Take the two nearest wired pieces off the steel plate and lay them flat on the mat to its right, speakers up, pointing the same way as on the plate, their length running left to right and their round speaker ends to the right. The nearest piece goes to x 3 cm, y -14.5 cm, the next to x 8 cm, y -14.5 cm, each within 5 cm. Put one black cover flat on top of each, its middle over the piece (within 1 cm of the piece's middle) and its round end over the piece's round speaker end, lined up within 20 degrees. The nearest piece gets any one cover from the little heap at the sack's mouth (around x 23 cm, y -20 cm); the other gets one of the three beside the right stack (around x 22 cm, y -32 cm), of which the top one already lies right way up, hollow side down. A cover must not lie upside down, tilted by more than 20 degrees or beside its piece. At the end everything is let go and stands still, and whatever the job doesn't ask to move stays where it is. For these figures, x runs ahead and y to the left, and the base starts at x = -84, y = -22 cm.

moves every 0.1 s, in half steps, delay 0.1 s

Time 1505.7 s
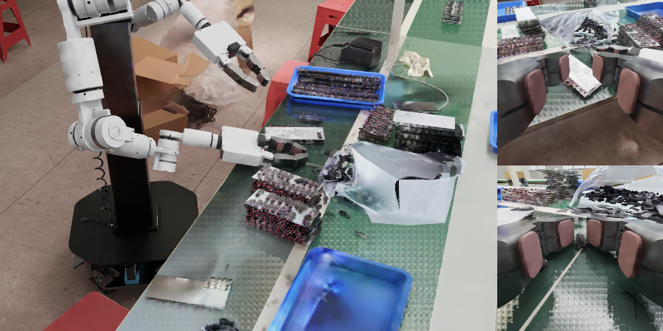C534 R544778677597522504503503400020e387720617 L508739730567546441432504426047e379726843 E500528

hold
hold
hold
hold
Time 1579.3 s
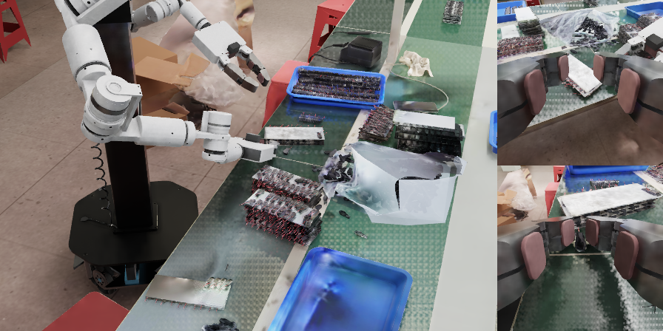C534 R513777695536544582591502459024e408686576 L508739730567546441432504426047e379726843 E500528

hold
hold
hold
hold
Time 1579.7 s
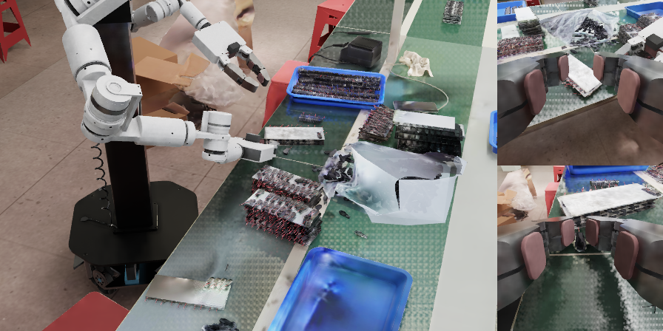C534 R513777695536544582591502459024e408686576 L508739730567546441432504426047e379726843 E500528

hold
hold
hold
hold
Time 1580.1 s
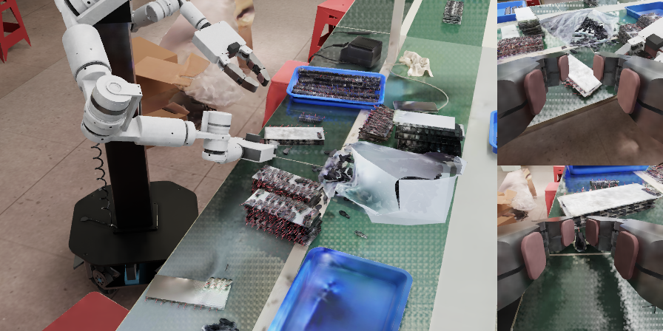C534 R513777695536544582591502459024e408686576 L508739730567546441432504426048e379726843 E500528

hold
hold
hold
hold
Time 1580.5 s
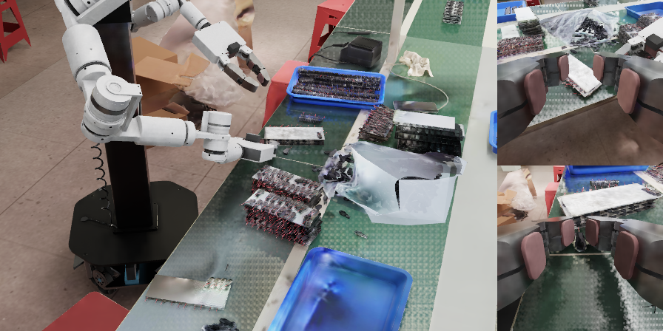C534 R513777695536544582591502459024e408686576 L508739730567546441432504426046e379726843 E500528

hold
hold
hold
hold
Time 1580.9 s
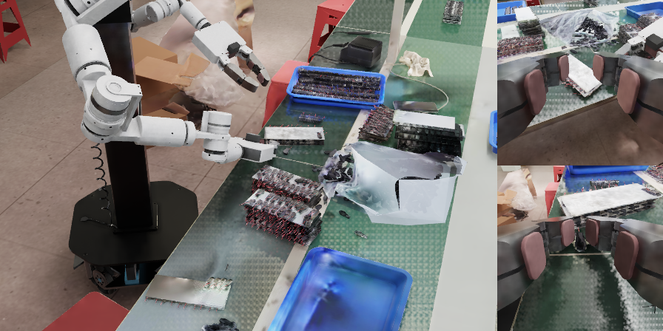C534 R513777695536544582591502459024e408686576 L508739730567546441432504426046e379726843 E500528

hold
hold
hold
hold
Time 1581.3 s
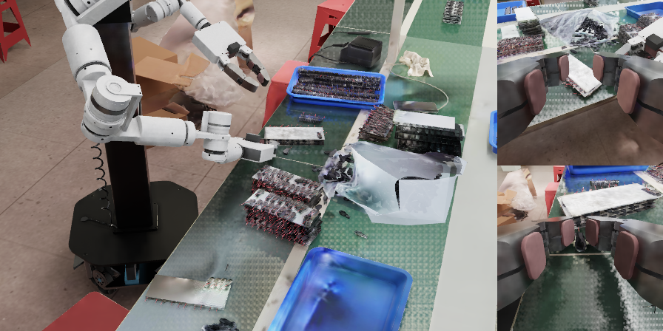C534 R513777695536544582591502459024e408686576 L508739730567546441432504426046e379726843 E500528

hold
hold
hold
hold
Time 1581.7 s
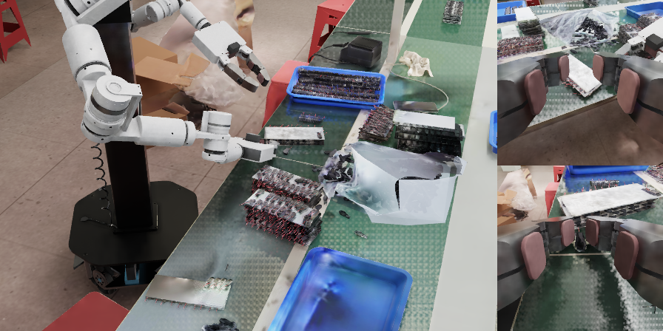C534 R513777695536544582591502459024e408686576 L508739730567546441432504426046e379726843 E500528

hold
hold
hold
hold
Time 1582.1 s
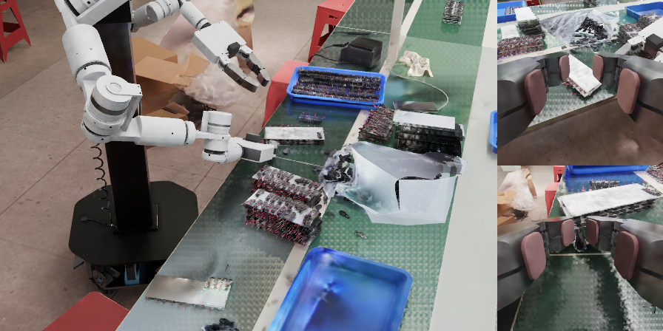C534 R513777695536544582591502459024e408686576 L508739730567546441432504426045e379726843 E500528

hold
hold
hold
hold
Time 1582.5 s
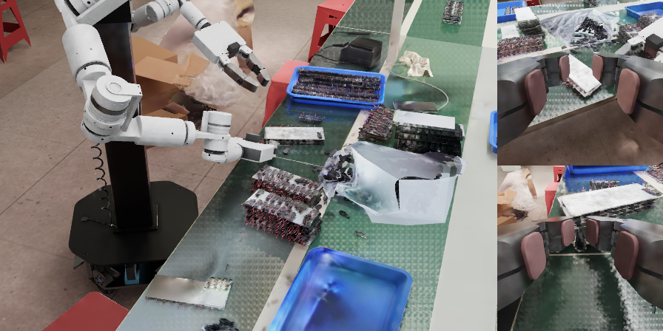C534 R513777695536544582591502459024e408686576 L508739730567546441432504426045e379726843 E500528

hold
hold
hold
hold
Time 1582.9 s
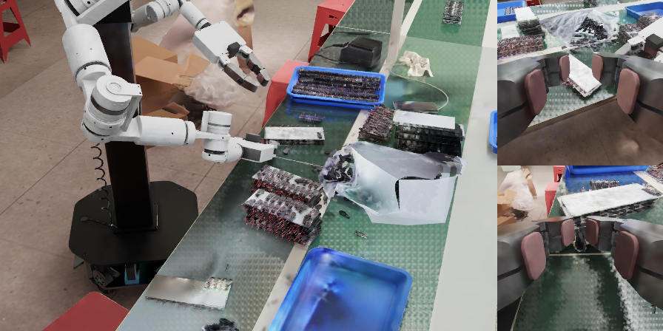C534 R513777695536544582591502459024e408686576 L508739730567546441432504426045e379726843 E500528

hold
hold
hold
hold
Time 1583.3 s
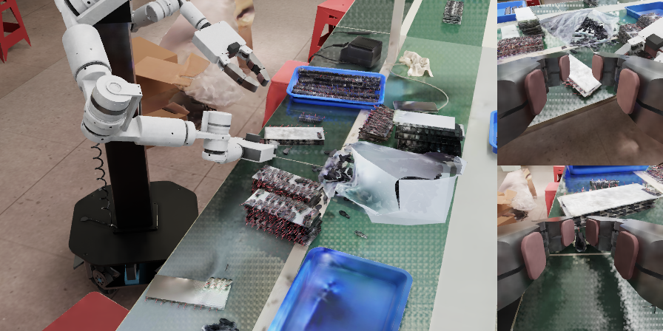C534 R513777695536544582591502459024e408686576 L508739730567546441432504426045e379726843 E500528

hold
hold
hold
hold
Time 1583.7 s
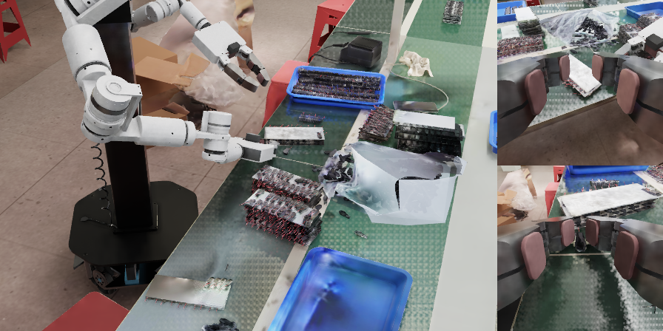C534 R513777695536544582591502459024e408686576 L508739730567546441432504426046e379726843 E500528

hold
hold
hold
hold
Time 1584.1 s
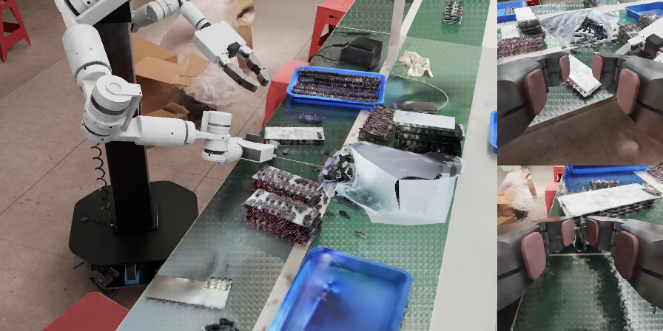C534 R513777695536544582591502459024e408686576 L508739730567546441432504426046e379726843 E500528

hold
hold
hold
hold
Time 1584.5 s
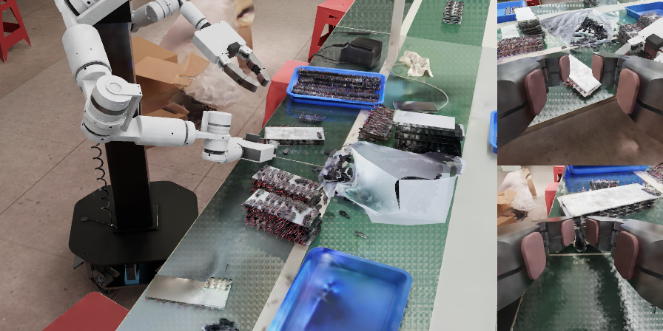C534 R513777695536544582591502459024e408686576 L508739730567546441432504426046e379726843 E500528

hold
hold
hold
hold
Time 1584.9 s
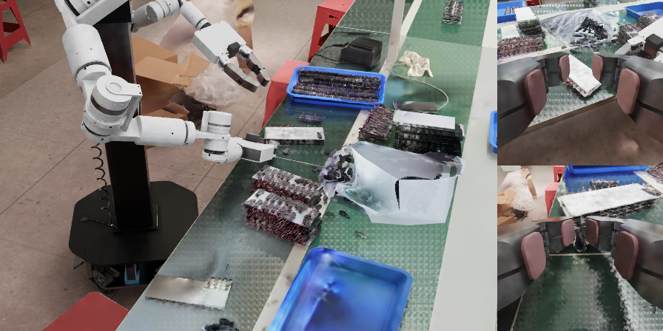C534 R513777695536544582591502459024e408686576 L508739730567546441432504426046e379726843 E500528

hold
hold
hold
hold
